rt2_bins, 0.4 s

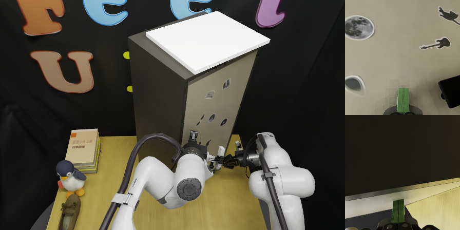R 550 -157 208, 3 95 -30, 2 -30 -95, 0. L 392 48 636, 89 -16 -43, -42 8 -90, 0. Camera -246 191 1418, 70 -6 -71, -4 -100 4

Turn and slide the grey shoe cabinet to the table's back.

0 131 130 128 128 127 129 254 131 130 128 128 128 128 254
